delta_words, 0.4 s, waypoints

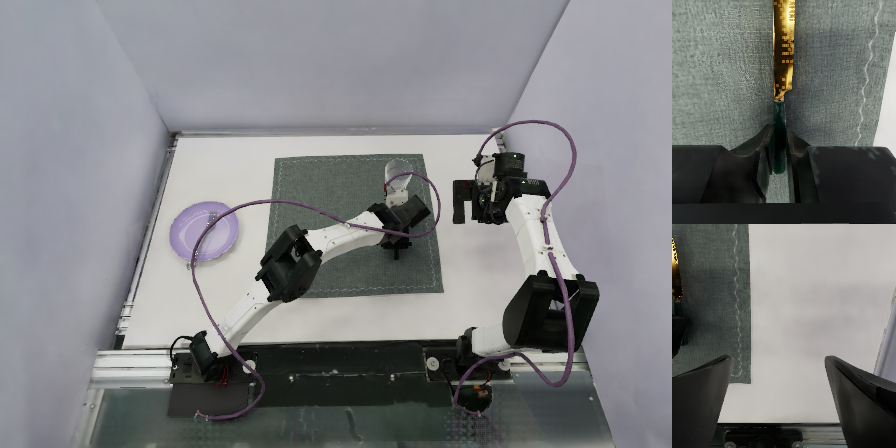R 353 797 493, -1 87 49, 100 0 3, 91. L 173 938 490, 20 86 48, 98 -19 -6, 13. Camera 957, 0 86 51, 100 0 0

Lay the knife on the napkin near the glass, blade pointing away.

R right 0 tipaway 0 L left 2 up 3 away 3 tipaway 1 close 13
